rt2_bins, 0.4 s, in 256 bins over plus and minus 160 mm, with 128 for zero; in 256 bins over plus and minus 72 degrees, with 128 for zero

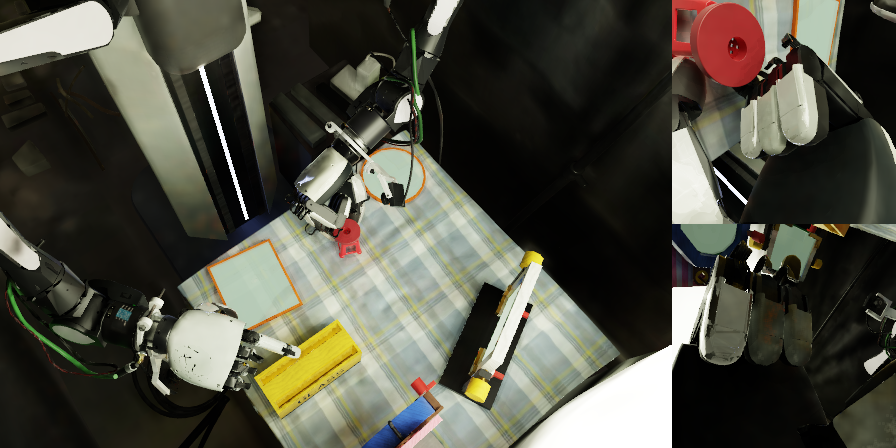R 393 -200 86, -11 86 -50, -89 -31 -33, 97, tips 40 134 69, 41 7 77, 24 75 6, 38 73 -9, 50 73 -26. L 303 19 11, 12 -8 -99, -16 -98 6, 14, tips 39 -91 70, 39 -50 72, 23 -73 11, 38 -72 -3, 48 -73 -18. Camera 631 -245 924, -34 26 -90, 61 79 0

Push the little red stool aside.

0 128 128 128 128 128 128 0 128 128 128 128 128 128 128 128 128 128 128 128 128 128 128 140 127 128 128 128 128 224 128 128 128 128 128 128 128 128 128 128 128 128 128 128 128
